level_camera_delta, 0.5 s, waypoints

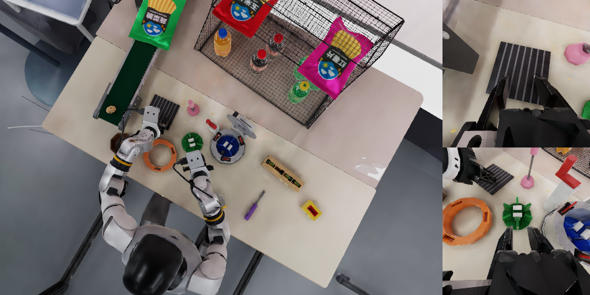R -89 1211 86, -19 71 68, 96 0 27, 23. L -226 1253 231, 17 75 64, 98 -3 -21, 43. Camera 1268, 0 100 9, 100 0 0

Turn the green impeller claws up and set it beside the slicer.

R500500500499500499501 L475504498500498504501
